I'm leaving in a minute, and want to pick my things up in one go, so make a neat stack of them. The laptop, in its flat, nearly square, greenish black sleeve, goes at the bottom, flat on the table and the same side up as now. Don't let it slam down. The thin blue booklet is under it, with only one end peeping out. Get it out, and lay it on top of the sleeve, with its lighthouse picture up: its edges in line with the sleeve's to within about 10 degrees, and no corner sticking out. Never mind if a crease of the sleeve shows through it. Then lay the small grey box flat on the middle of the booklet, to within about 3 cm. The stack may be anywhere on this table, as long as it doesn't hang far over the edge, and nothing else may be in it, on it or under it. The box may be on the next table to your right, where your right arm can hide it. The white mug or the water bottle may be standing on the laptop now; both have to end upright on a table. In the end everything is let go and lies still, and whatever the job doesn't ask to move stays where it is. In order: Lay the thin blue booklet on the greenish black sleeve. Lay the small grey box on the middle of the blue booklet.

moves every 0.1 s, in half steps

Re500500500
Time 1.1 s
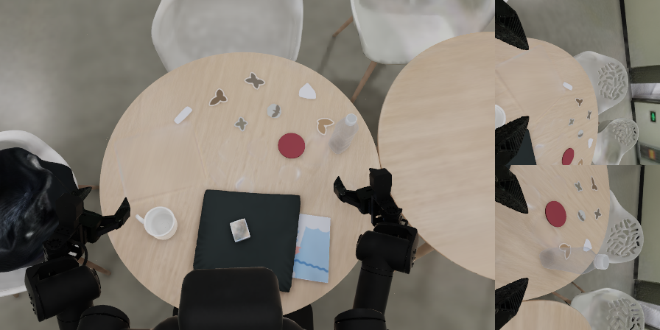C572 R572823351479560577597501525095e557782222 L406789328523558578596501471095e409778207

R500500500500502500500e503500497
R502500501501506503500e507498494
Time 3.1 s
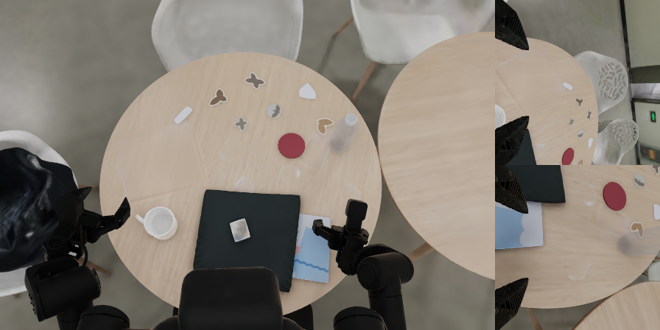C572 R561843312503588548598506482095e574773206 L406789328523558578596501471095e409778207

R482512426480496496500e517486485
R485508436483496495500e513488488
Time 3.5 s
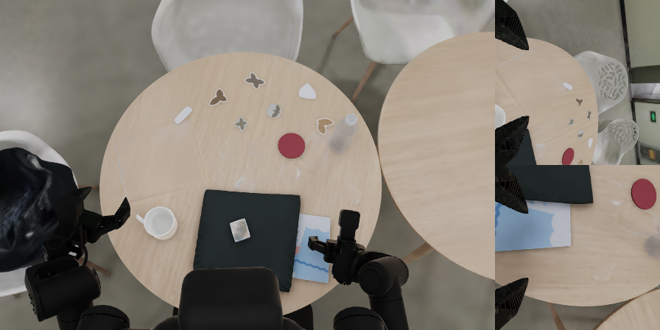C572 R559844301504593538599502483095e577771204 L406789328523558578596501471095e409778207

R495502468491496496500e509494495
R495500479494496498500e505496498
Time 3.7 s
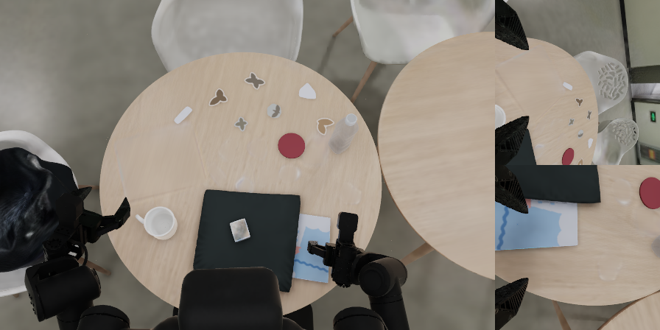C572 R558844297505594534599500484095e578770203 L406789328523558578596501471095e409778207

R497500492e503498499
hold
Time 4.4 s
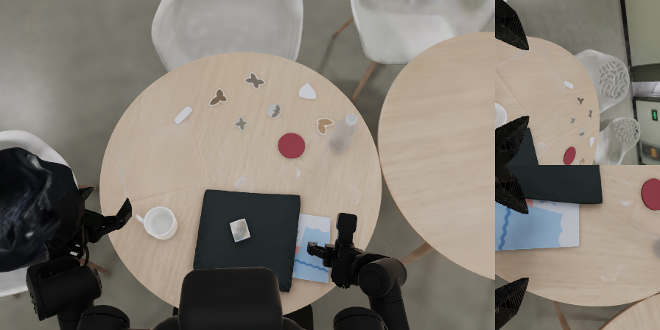C572 R558845297505594534599500485092e578770203 L408790327525559577595502468095e408777206

R499518497500500500486 L553536486493518508500
R500518496500500500489 L556542483493520508500
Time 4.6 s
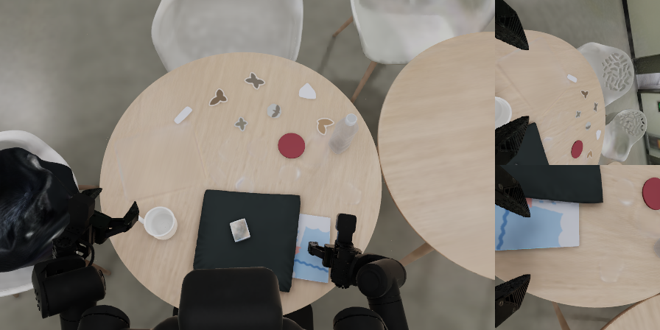C572 R558846297505594535599500485084e578770203 L413794326528561574592504462095e406776205

R500520496497500501483 L562542484491522507500
R501522498498500499487 L556544483490520509500e462484498
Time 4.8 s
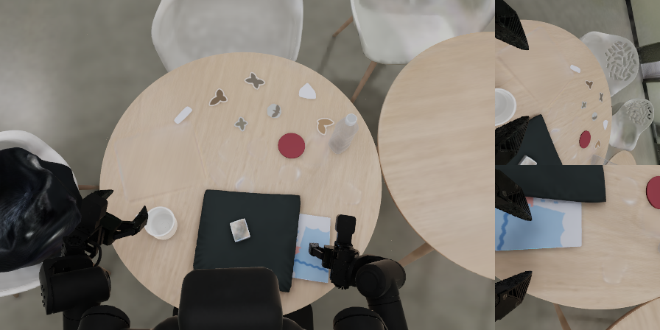C572 R558848296505594534599500485076e578770203 L419797325531564570589505455095e404775204

R502522501500500500481 L558542484490520509500
R498522499499500502486 L559544481491522507500
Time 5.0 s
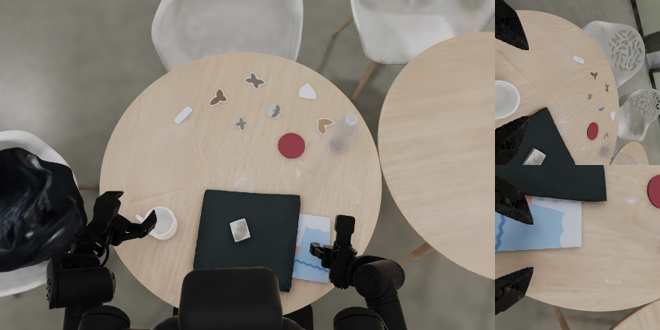C572 R558850297505594534599500485068e578770203 L424801324534567567587506450095e401774204

R501522496498500499481 L560542483491522507500
R499522497500500500487 L558542484490520509500
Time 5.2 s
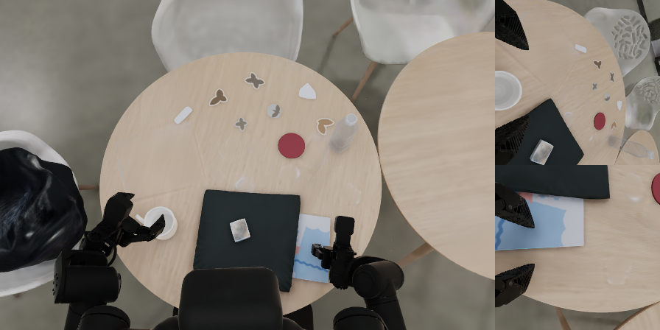C572 R558853296505594534599500485056e578770203 L431806322537570561581506442095e397772206

R500518500500500500485 L559540487490520509500
R501518496498500499490 L560540485491522507500
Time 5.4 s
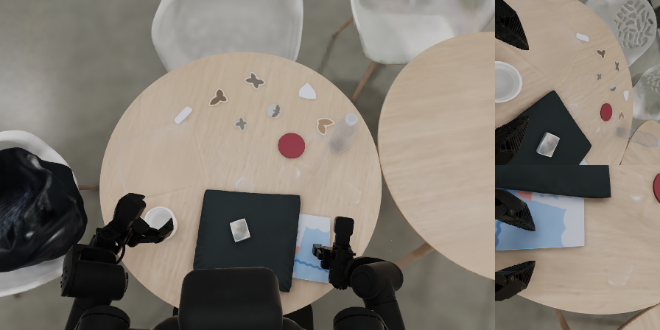C572 R558854296505594534599500485048e578770203 L437810320539573555577507436095e394772209

R500518500500500500486 L557540486493522508500
R499516502500500500490 L557540486493520508500
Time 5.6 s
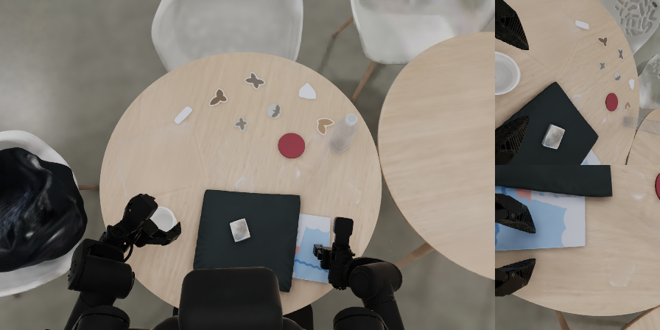C572 R558856296505594534599500485040e578770203 L443814319541576550572507431095e392772212

R501510498500500500494 L559538487493520508500
L559538487493520508500
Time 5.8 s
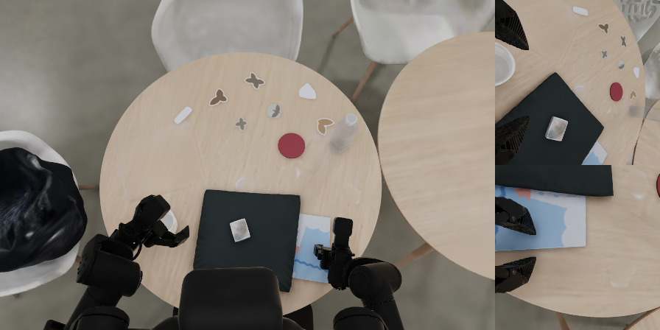C572 R558857296505594534599500485037e578770203 L449818317543578545567507426095e391772217

L557538486492522510500
L557538486490522509500
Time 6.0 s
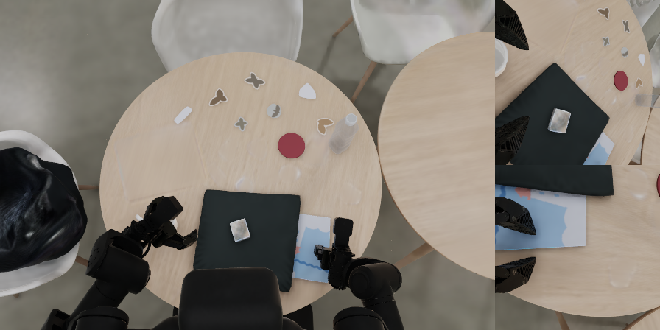C572 R558857296505594534599500485037e578770203 L454822315543581539561506421095e390772222

L556538488493520508500
L556538490493520508500
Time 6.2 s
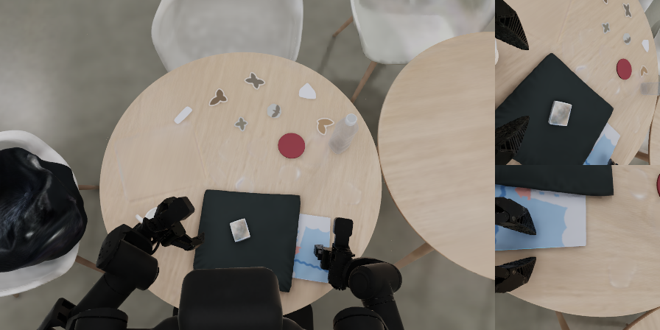C572 R558857296505594534599500485037e578770203 L460826314544583534555505416095e390773228

L556540488493520508500
L556538490493520508500
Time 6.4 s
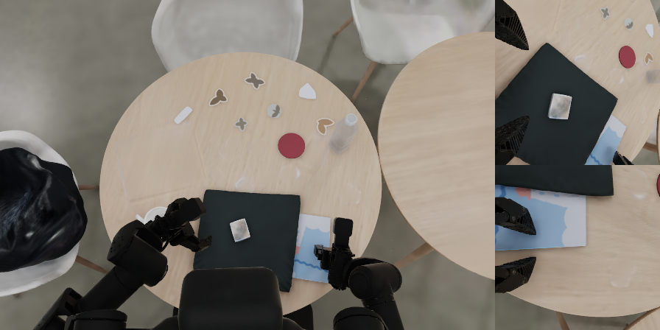C572 R558857296505594534599500485037e578770203 L466830313544585528549504413095e391773233

L556540488493520508500
L556538490493520508500
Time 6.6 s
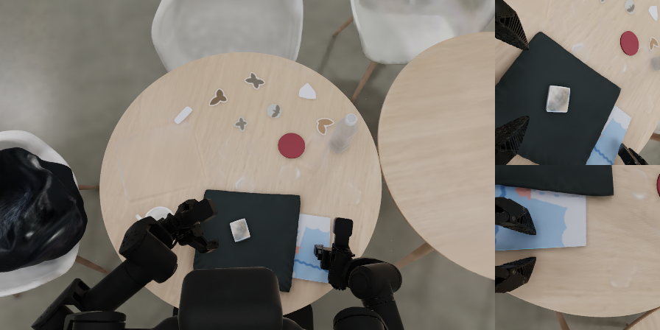C572 R558857296505594534599500485037e578770203 L471834311543587523542503409095e394774239

L553542491493518508500
L550542494495516507500
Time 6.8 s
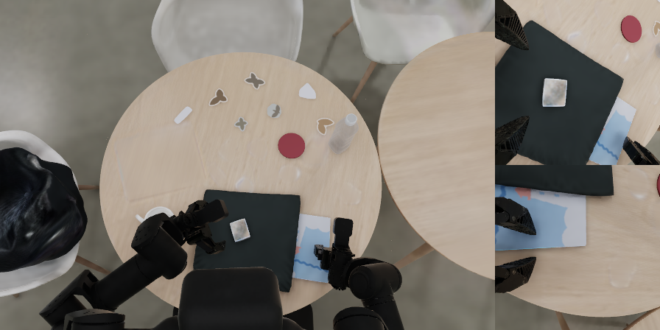C572 R558857296505594534599500485037e578770203 L476839310542589518537502407095e396775243

L532526495497510503500
L526524500497508503500
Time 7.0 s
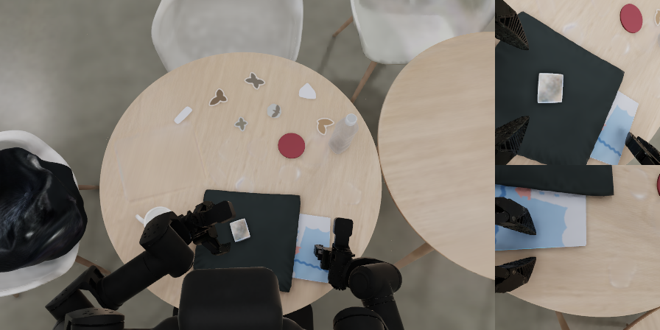C572 R558857296505594534599500485037e578770203 L479841310541590516534501406095e399775246

L525528501499506504500
L527528498499506502500e528512505
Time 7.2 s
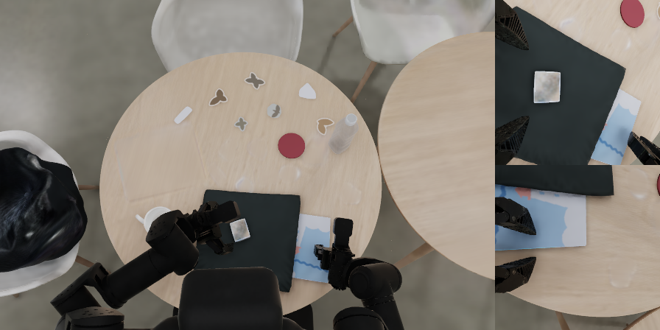C572 R558857296505594534599500485037e578770203 L482844310541590514532501405095e401776247

L520522499497506501500e523510501
L515522495
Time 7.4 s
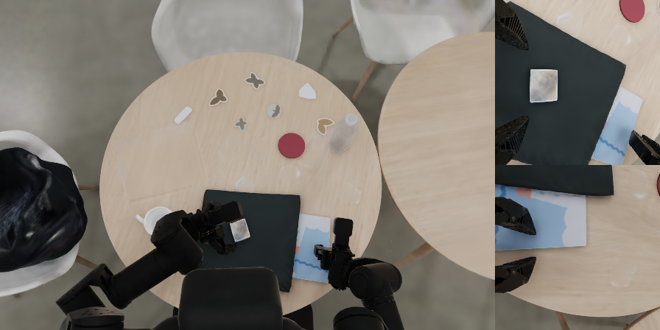C572 R558857296505594534599500485037e578770203 L484846310541590513530500405095e403777247

L511518500
L507514503
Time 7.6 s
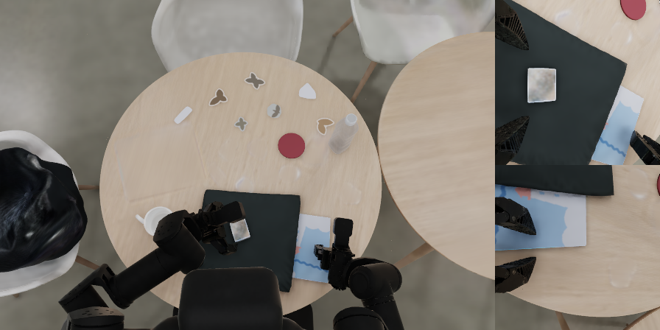C572 R558857296505594534599500485037e578770203 L484847310541590512530500405095e404777247

L506512502
L506512500
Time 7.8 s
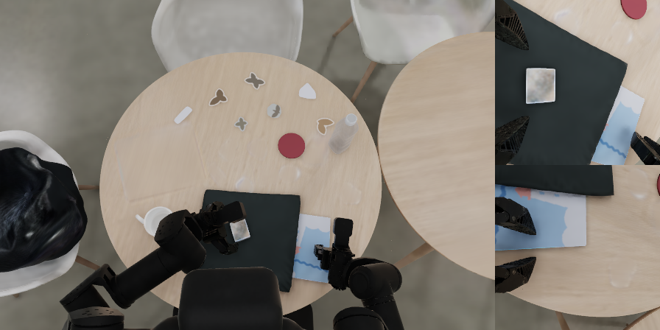C572 R558857296505594534599500485037e578770203 L485849310541590512530500405095e405778247

L506512500
L507514498
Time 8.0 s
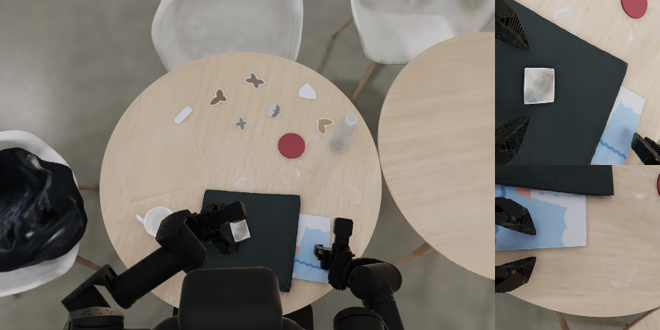C572 R558857296505594534599500485037e578770203 L485850310541590512530500405095e405778247

L504510500
L503504497
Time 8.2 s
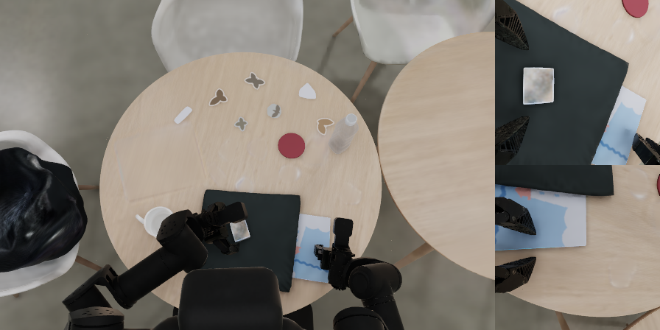C572 R558857296505594534599500485037e578770203 L486851310541590512530500405095e406778247

hold
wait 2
R501510496 L509512499
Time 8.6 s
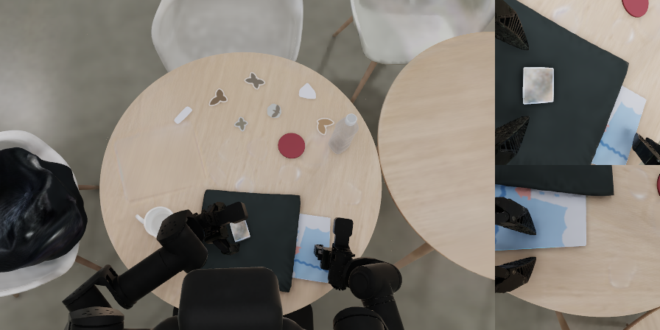C572 R558857296505594534599500485037e578770203 L486851310541590513530500405095e406778247

R505522493 L513522499
R503520493 L514526497
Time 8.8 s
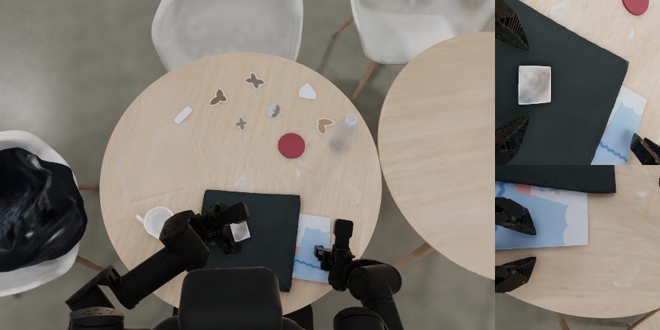C572 R558859296505594535599500485037e579770203 L487853310541590513530500405095e407779247

R501514496 L514526497
R500508500 L509516499499500502460
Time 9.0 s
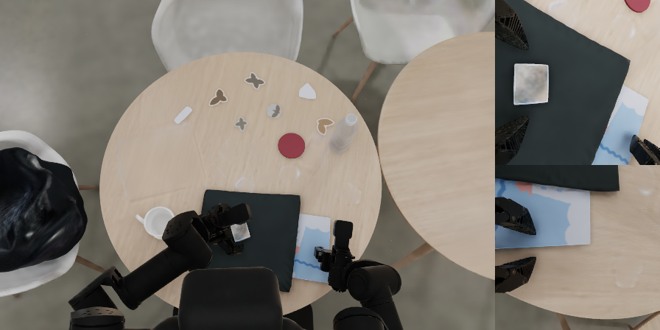C572 R558861295505594534599500485037e579770203 L489855310541590512530500405093e409779247

R500508500 L503506499499500502460
R499506502 L499500502500500500460
